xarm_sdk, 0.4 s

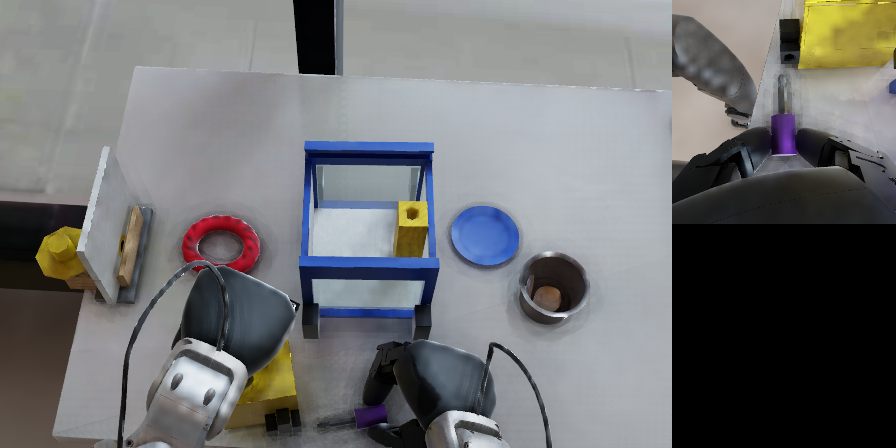R 222 -29 18, -10 57 -81, 99 15 -2, 17, tips -14 74 127, -15 97 121, -50 42 51. L 254 85 82, 12 15 -98, 81 -58 1, 19, tips -6 62 120, -3 91 122, 41 35 57. Camera 6 4 773, 49 1 -87, 1 -100 -1
right.set_servo_cartesian([221.8, -28.6, 17.5, -178.6, -35.6, 97.6])
right.set_gripper_position(139)
right.move_thumb(-14.1, 73.6, 126.9)
right.move_index(-15.3, 97.3, 121.0)
right.move_middle(-49.7, 42.0, 51.5)
left.set_servo_cartesian([254.2, 85.0, 82.1, 179.4, -10.7, 54.5])
left.set_gripper_position(162)
left.move_thumb(-6.5, 61.9, 119.9)
left.move_index(-2.8, 91.5, 122.4)
left.move_middle(41.3, 34.9, 57.2)

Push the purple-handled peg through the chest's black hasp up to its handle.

right.set_servo_cartesian([223.8, -20.2, 19.6, -179.9, -35.5, 98.8])
right.set_gripper_position(0)
left.set_gripper_position(0)
left.move_thumb(-6.5, 62.0, 119.9)
left.move_index(-2.7, 91.6, 122.5)
